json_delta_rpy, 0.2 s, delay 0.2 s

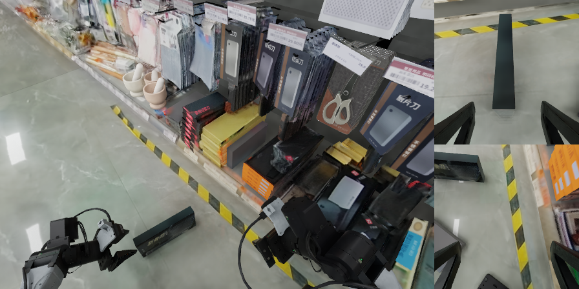R 160 -203 270, 52 35 -78, 56 -83 0, 98. L 216 221 144, 40 -70 -59, -87 -49 0, 72. Camera -77 -56 886, 68 -4 -73, -8 -100 -2

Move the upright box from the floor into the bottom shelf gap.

{"left": {"position": {"x": 4.3, "y": -3.3, "z": -19.8}, "rotation": {"roll": -0.1, "pitch": 0.1, "yaw": -0.4}, "grip": 0.72}}
